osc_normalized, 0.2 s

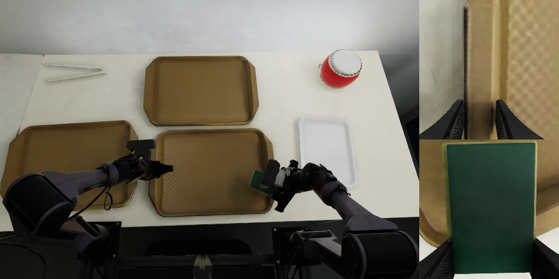R 168 -243 70, 8 23 -97, 93 -36 -1, 56. L 221 165 38, 26 -8 -96, 7 -99 10, 27. Camera -12 -13 942, 36 -1 -93, 3 -100 2

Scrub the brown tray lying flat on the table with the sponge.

[0.089, -0.159, 0.004, 0.001, -0.009, -0.149, 0.70, 0.000, 0.000, 0.000, 0.000, 0.000, 0.000, 1.00]
